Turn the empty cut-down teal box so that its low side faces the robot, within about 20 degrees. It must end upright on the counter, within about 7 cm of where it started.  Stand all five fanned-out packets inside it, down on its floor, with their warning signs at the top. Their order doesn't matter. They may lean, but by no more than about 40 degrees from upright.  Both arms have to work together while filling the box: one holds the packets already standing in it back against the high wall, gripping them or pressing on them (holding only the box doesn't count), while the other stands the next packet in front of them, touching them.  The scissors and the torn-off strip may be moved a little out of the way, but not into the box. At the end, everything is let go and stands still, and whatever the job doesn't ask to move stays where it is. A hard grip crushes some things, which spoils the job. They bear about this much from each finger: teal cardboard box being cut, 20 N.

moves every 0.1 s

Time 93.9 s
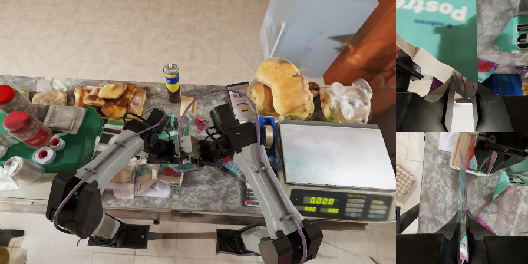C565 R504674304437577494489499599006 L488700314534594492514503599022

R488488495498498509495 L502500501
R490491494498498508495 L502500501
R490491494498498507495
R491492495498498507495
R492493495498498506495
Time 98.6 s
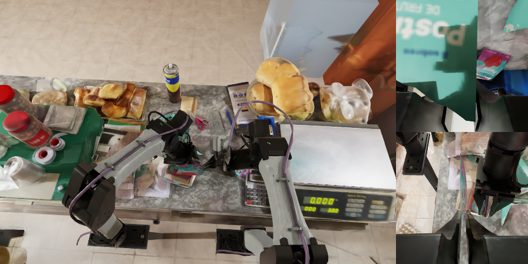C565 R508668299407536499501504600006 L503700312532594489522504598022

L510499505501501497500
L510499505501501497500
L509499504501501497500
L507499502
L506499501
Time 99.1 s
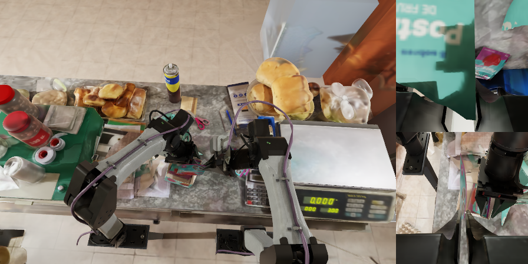C565 R508668299407536499501504600006 L504700313532594489522504597022

L505500501
L505500501
L504499501
L504499501
L502499501501500497514
L499499502501500496506
L494500501
L487501499
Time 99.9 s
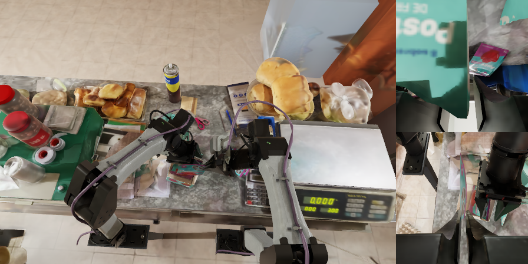C565 R508668299407536499501504600006 L506700314535593490523502597028

L483501498
L479501499
L475500500501500501506
L473498501502500501506
L469494502
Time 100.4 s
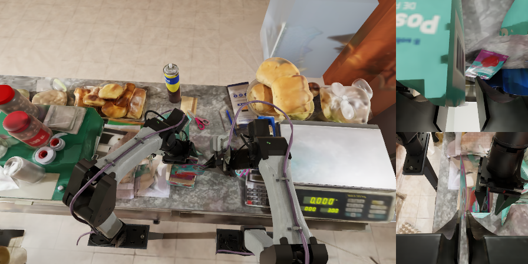C565 R508668299407536499501504600006 L501702314536593488523504597034

L465493503
L460491504
L457491504
L461492500
L465492495
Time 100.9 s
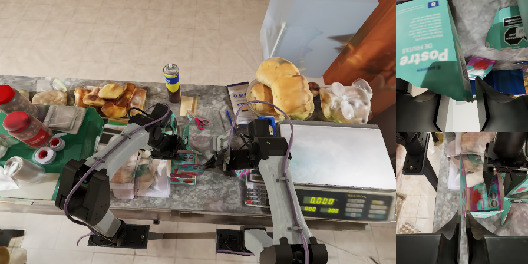C565 R508668299407536499501505600006 L491702320537592492521500598034

L474493489499502502495
L480494487498502503495
L484495486498501503494
L484496488498500503494
L484497489499500503494
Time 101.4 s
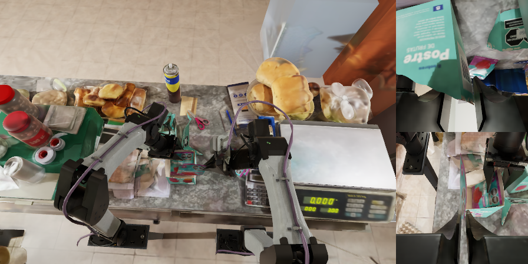C565 R508668299407536499501505600006 L489701319538592490523501597028

L484497491500500504494
L484497492500500504494
L485498494500499504494
L489499495500499503494
L494500495499500503495
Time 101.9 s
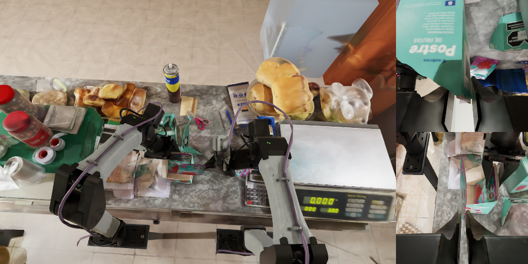C565 R508668299407536499501505600006 L486700317537592491523501597021

L497500496499500502495
L498501497499500502507
L499501498
hold
hold
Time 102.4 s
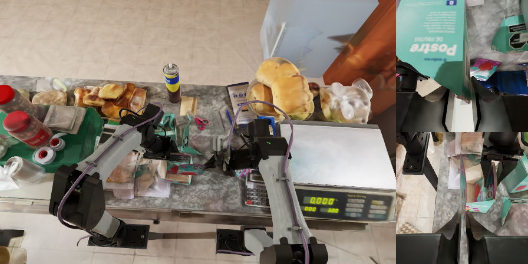C565 R508668299407536499501505600006 L485700317536593490523502597021

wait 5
L501499501
L501498501
L501496501
L502496501500498499500
L503496501500496499500
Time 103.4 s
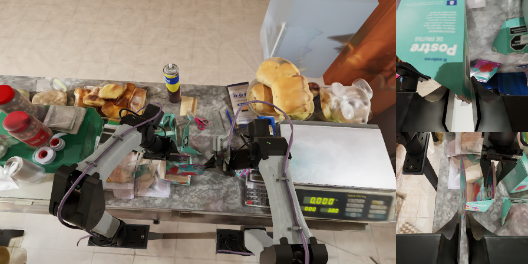C565 R508668299407536499501505600006 L485700316535593490522503597021

L505496500500494499500
L507496499500492499500
L510497497501491498500
L513498498501491498500
L515498500502491498500
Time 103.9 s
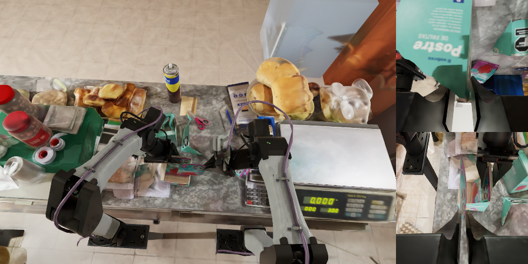C565 R508668299407536499501505600006 L486700314534594491515505599020

L518498502502491497500
L514497504503492497500
L511497506503494497500
L508496508504496496500
L507496508504497496500
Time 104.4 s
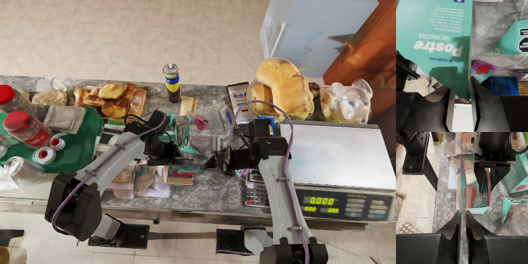C565 R508668299407536499501504600006 L488700313533594492508506599020

L507496508504498496500
L508496508504499496500
L507496507503499497500
L505497504502500497500
L504497502
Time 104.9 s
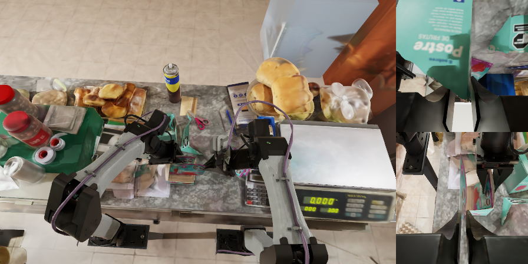C565 R508668299407536499501504600006 L490700315535594496507502600020

L503498500
L502498499
L501499498
L501499498
L501499498
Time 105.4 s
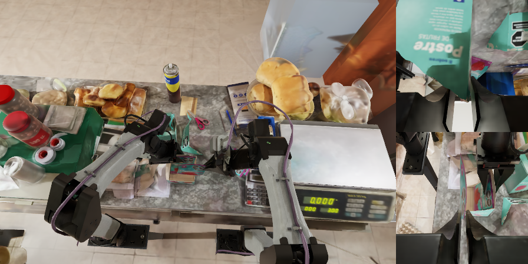C565 R508668299407536499501504600006 L490700316536593496507501600020

L501499498
hold
hold
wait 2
R503500498 L503500497
R506500497 L506500496
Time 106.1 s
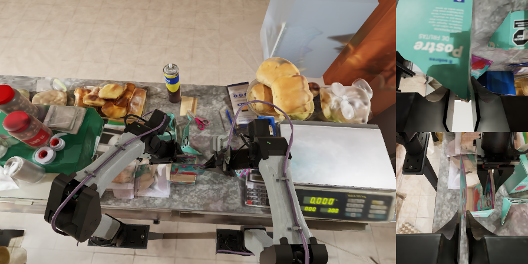C565 R509668299407536500501504600006 L491699315537593496508502600020

R507500495 L508500495500501500500
R508500493 L508500496
R506500491 L506500498500500500500
R504500491 L505500500
R502501492 L503501501
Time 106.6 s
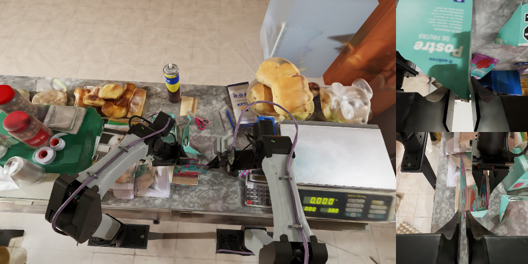C565 R511668299407536501502503600006 L493699313536593494510503600020

R501501493 L502502502
R501501494 L501503503
R501501494 L501505503
R501501495 L501505503
R501501495 L501505503
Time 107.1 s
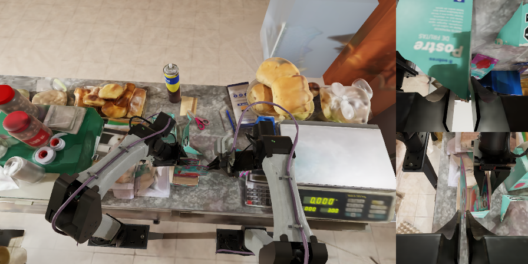C565 R511668298407536500501503600006 L494700313537593494509502600020

R500501497 L501504503
R500500498 L501504502
L501504502
L501504502
L501503502
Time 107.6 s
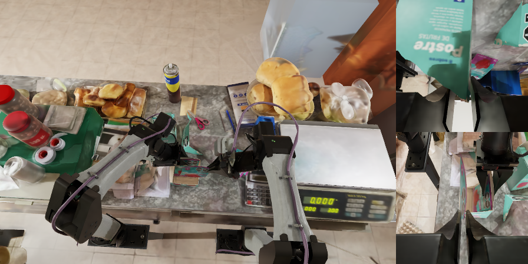C565 R511668297407536499501505600006 L494700313537593495509502600020

L500503502
L500503501
L499503500
L499502500
L499502500
L499502500
L499502500
L499502500
L499502500
L499502500
hold
L499502500
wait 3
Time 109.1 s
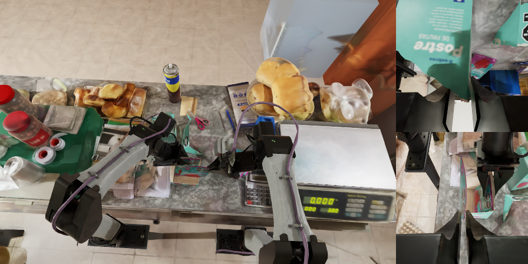C565 R511668297407536499501505600006 L494700314537593495509501600020

L499501500500501501514
L499501500500501501508
L498499500
L496497501
L492497501
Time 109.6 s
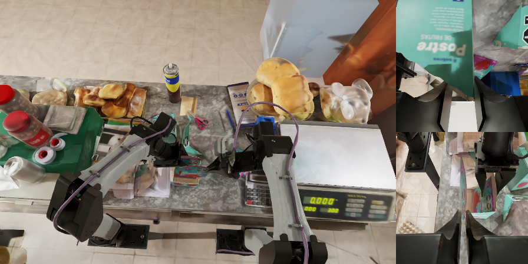C565 R511668297407536499501505600006 L494701314537593495509502600028

L488497501
L485497501
L483496500
L487496498500501501495
L491496495500501500495
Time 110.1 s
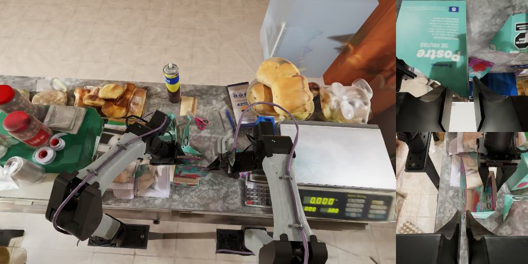C565 R511668297407536499501505600006 L491701315536593495509502600025

L494496495500501500495
L495496496
L495495496
L495495497
L495496497
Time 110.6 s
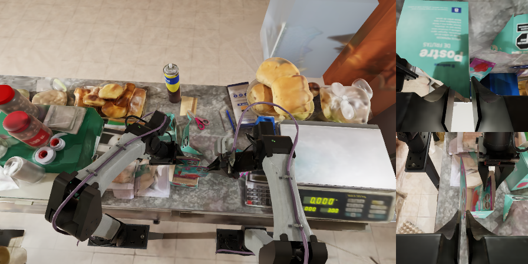C565 R511668297407536499501505600006 L490701314536593495510502600022

L497496498
L498497498500500500495
L500498498500500500495
L500499499499500500495
L501500499500500500495
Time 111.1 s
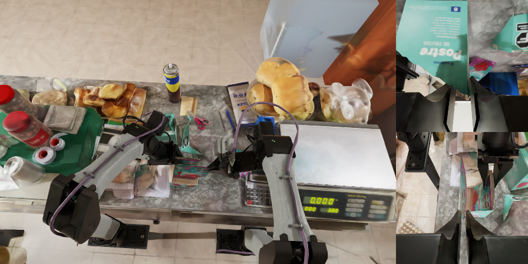C565 R511668297407536499501505600006 L489700314536593495510502600019

L501500500500500500495
L501500500500500500509
hold
hold
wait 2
R493501503501497500495
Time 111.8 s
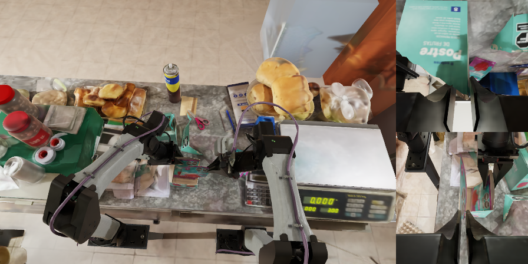C565 R511668297407536499501504600006 L489700314536593495510502600019

R485501505501493500495
R480501508500490500495
R478501508500489500495
R480503509500490500495
R481504509500490500495
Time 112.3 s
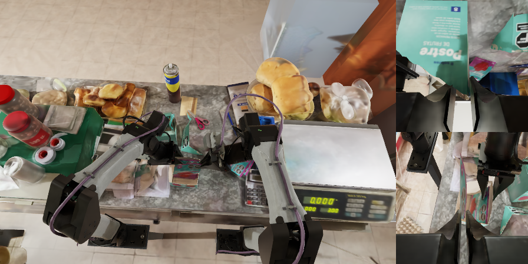C565 R504669301408536488489505599006 L489700314536593495510502600019

R487503506500493500495
R493502502501496500495
R497500498
R498499498
R498499498
R498499497
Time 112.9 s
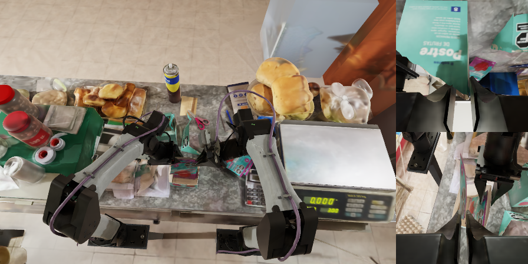C565 R502670302408536484485505599006 L489700314536593495510502600019

R498499498
R499499498
hold
hold
hold
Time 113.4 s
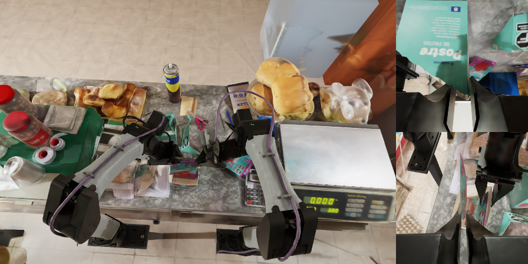C565 R502670302408536483484504599006 L489700314536593495510502600019

R501507499
R501515499
R502522498
R503525497
R507519498
R511514499
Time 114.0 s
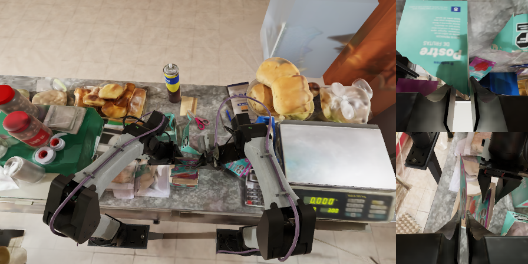C565 R502675302408536483483502598006 L489700314536593495510502600019

R511511499
R510511497496501498495
R505516493494500495495
R501521492493500494495
R498525492493502492495
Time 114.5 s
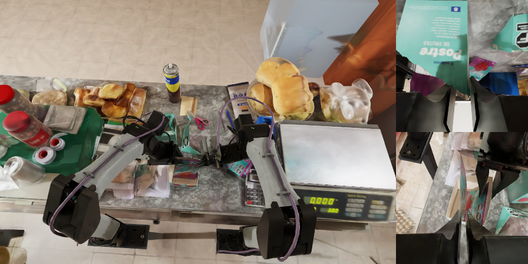C565 R504678302409539484482499598006 L489700314536593495510502600019

R494526494495504490495
R492526496495510489495
R491525500495516489495
R493529504493521492495
R495533508492524495495
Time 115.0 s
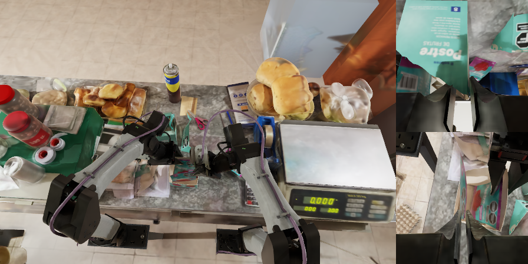C565 R500687298413549491492504600006 L489700314536593495510502600019

R498532510493519497495
R499527511495513498495
R498518512498508499495
R498515509499505498495
R499513508500504498495
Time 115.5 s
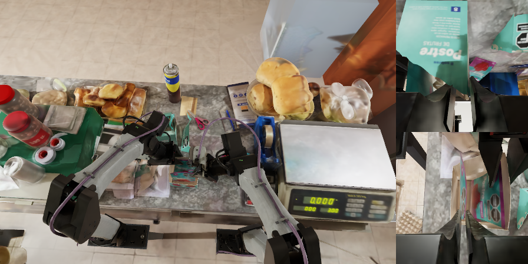C565 R499694300414550500504507600006 L489700314536593495510502600019

R500511508501503498495
R502511511502503498495
R502511513502502498495
R502510512498502498495
R502508511496502499495
